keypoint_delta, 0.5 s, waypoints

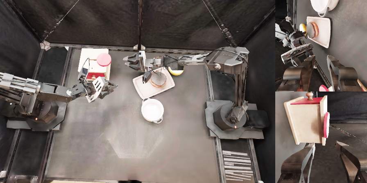R -50 749 466, -99 15 7, -15 -99 3, 38. L -103 714 300, 66 61 44, -55 79 -27, 25. Camera 871, 2 93 37, 100 -2 0

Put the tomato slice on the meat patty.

R478498517497495494501486491 L499501500503496501498503499
